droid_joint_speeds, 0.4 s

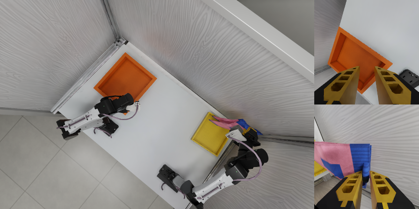R joints -13 101 115 -45 -20 -89, 493 -364 385, 87 15 -47, 49 -13 86, 12. L joints -25 64 67 -72 -4 37, 218 226 209, 36 -7 -93, -82 -51 -27, 29. Camera 235 24 1254, 8 6 -100, 63 -78 0

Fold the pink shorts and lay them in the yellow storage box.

[0.00, 0.00, 0.00, 0.00, 0.00, -0.01, 1.00, 0.00, 0.00, 0.00, 0.00, 0.00, 0.00, 0.68]
